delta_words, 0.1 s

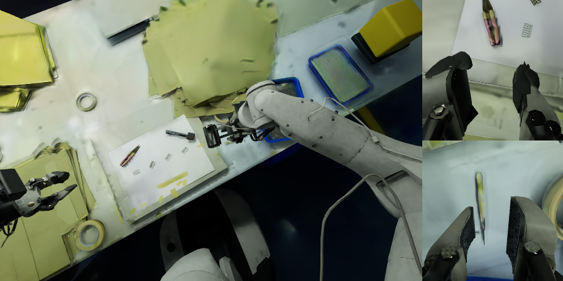R 64 618 138, -29 95 -9, -28 0 96, 26. L -428 519 -29, 62 58 52, 65 0 -76, 31. Camera 713, 0 98 18, 100 0 0

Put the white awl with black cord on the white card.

R right 41 down 18 near 2 ccw 4 tipleft 2 open 1 L right 0 tipaway 0 open 1
